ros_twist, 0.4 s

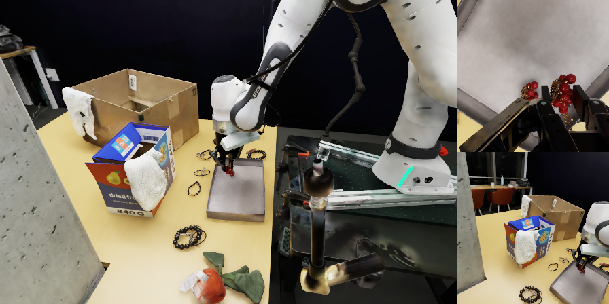R 570 -7 75, -3 0 -100, 72 69 -2, 30. Camera 404 752 683, 17 -80 -57, -98 -21 0

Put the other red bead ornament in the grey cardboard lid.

twist: {linear: {x: -0.090, y: -0.061, z: -0.024}, angular: {x: -0.01, y: -0.01, z: 0.25}}
gripper: {position: 0.000}
